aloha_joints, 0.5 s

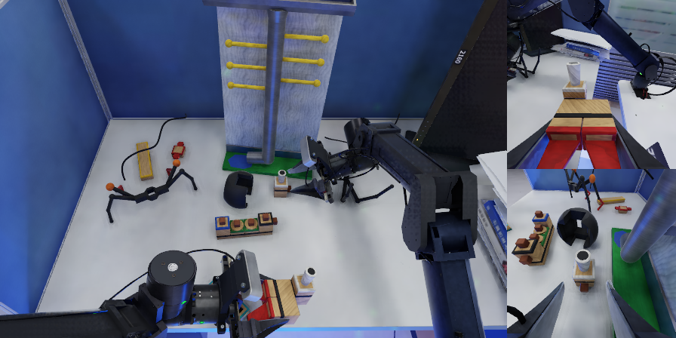R joints 2 149 129 -58 -60 -81, 519 -122 46, 2 87 -49, 100 -2 1, 57. L joints -48 91 31 39 35 6, 199 -49 131, 10 -96 -25, -98 -13 13, 63. Camera -2 2 703, 65 -3 -76, -3 -100 1
[-0.835, 1.585, 0.544, 0.685, 0.614, 0.106, 0.72, 0.030, 2.603, 2.250, -1.012, -1.055, -1.407, 0.65]

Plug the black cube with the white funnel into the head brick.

[-0.835, 1.585, 0.544, 0.685, 0.614, 0.106, 0.25, 0.051, 2.596, 2.198, -0.934, -1.044, -1.357, 0.65]
